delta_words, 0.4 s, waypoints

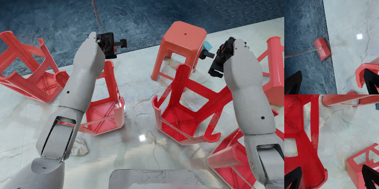R 388 574 490, 17 93 32, 45 -37 82, 89. L -176 582 652, 11 74 66, 9 65 -75, 89. Base. Camera 1169, 0 87 50, 100 0 0

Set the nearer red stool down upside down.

done
